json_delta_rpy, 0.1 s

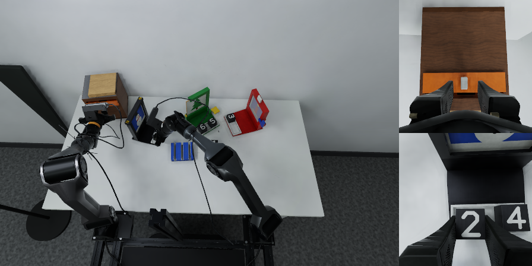R 388 154 46, 13 46 -88, 96 -28 0, 34. L 452 402 152, 89 16 -42, -17 99 1, 34. Camera -98 -50 1001, 47 1 -88, 3 -100 1

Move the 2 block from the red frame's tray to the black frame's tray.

{"right": {"grip": 0.00}}
